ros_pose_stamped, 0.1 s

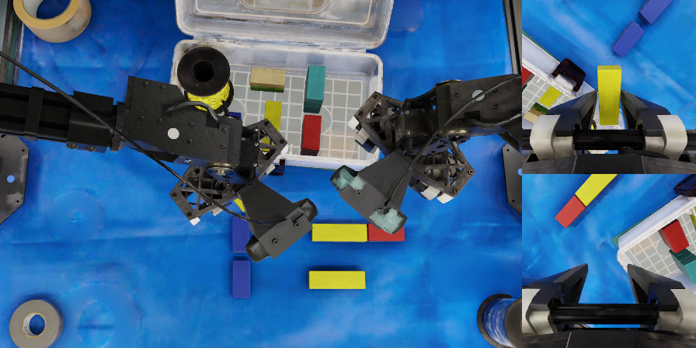R 2 -171 125, 0 3 -100, 66 75 2, 51. L -24 48 108, 0 1 -100, -63 78 1, 26. Camera -159 6 787, 21 0 -98, 0 -100 0
right_pose: {position: {x: 0.0018, y: -0.1708, z: 0.1246}, orientation: {x: -0.352, y: -0.936, z: -0.014, w: 0.005}}
right_gripper: {position: 0.0512}
left_pose: {position: {x: -0.0237, y: 0.0480, z: 0.1083}, orientation: {x: -0.334, y: 0.942, z: 0.005, w: 0.004}}
left_gripper: {position: 0.0258}

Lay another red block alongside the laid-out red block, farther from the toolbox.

right_pose: {position: {x: 0.0245, y: -0.1444, z: 0.1220}, orientation: {x: -0.308, y: -0.951, z: -0.003, w: -0.001}}
right_gripper: {position: 0.0513}
left_pose: {position: {x: -0.0505, y: 0.0583, z: 0.1084}, orientation: {x: -0.390, y: 0.921, z: -0.002, w: -0.001}}
left_gripper: {position: 0.0138}
